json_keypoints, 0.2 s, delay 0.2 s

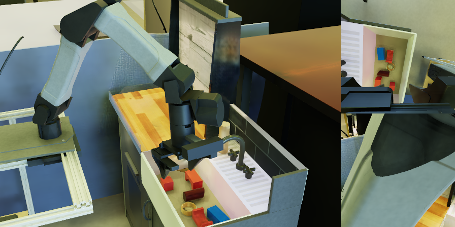R 275 -244 138, 1 -16 -99, -99 -14 1, 74. Camera -40 -1031 761, 31 82 -48, 93 -36 0
{"arm": {"points": [273.3, -224.9, 256.5, 321.4, -237.0, 137.5, 228.4, -250.3, 138.4]}}

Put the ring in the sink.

{"done": true}
